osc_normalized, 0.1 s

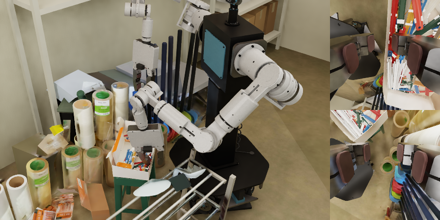R 373 -249 655, 12 7 -99, 43 -90 -1, 68. L 430 103 451, -22 -18 -96, 89 -44 -13, 51. Camera 862 1478 1755, -28 -78 -56, -94 34 0

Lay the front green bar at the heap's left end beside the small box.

[0.000, 0.000, 0.000, 0.000, 0.000, 0.000, -0.40, -0.002, 0.004, 0.005, 0.000, 0.000, 0.000, -0.01]
